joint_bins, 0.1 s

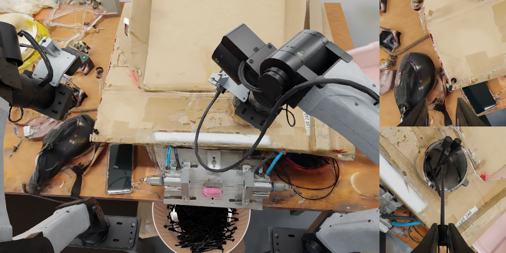R joints 46 83 90 -82 23 -13, 240 -109 304, 45 -10 -89, 74 -52 43, 10. L joints 17 63 74 -74 10 36, 238 313 302, 48 -3 -87, -32 -94 -14, 25. Camera -81 -4 778, 48 7 -87, 7 -100 -4

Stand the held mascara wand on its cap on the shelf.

127 129 128 127 127 128 13 128 128 128 128 128 128 68
